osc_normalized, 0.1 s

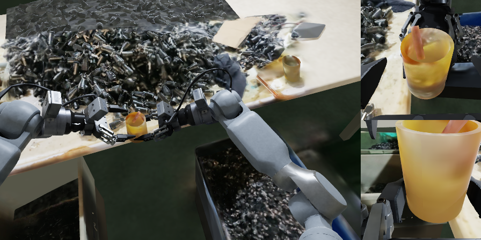R 605 -43 84, 16 95 -25, 99 -16 3, 62. L 599 -34 135, 5 -88 -47, -100 -2 -5, 98. Camera 102 -29 768, 58 -19 -79, -31 -95 0

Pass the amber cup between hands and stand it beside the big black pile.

[0.000, 0.000, 0.000, 0.000, 0.000, 0.000, 0.55, 0.000, -0.016, -0.010, -0.001, 0.011, 0.004, -1.00]
